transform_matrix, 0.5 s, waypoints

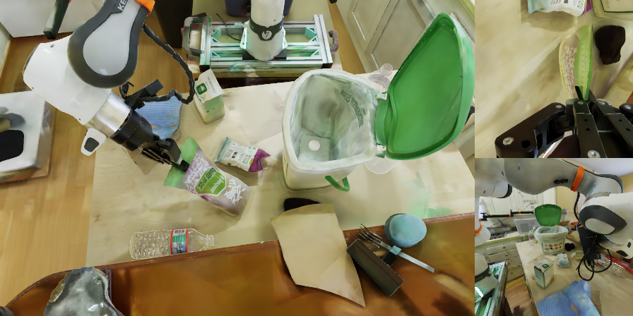R 618 -232 148, 24 65 -72, 27 67 69, 5. Camera 923 -102 779, -46 0 -89, 1 100 -1
matrix: -0.933 0.270 0.237 0.618 0.359 0.672 0.648 -0.232 0.016 0.690 -0.724 0.148; gripper: 0.005

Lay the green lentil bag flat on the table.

matrix: -0.933 0.207 0.295 0.611 0.360 0.538 0.762 -0.276 0.000 0.817 -0.576 0.087; gripper: 0.031
